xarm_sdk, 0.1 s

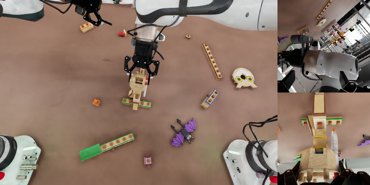R 291 -15 195, -72 10 -69, -14 -99 0, 77. L 502 84 363, -27 -94 -22, 70 -35 62, 90. Camera 5 1 790, 37 -2 -93, 2 -100 3
right.set_servo_cartesian([290.9, -15.3, 195.4, 179.7, 46.3, -8.5])
right.set_gripper_position(721)
left.set_servo_cartesian([501.5, 84.2, 362.6, 110.0, 48.9, -0.7])
left.set_gripper_position(844)

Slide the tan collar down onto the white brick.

right.set_servo_cartesian([291.1, -16.3, 190.6, 179.7, 46.2, -8.4])
right.set_gripper_position(349)
left.set_servo_cartesian([501.5, 84.1, 362.6, 109.9, 48.9, -0.8])
left.set_gripper_position(850)
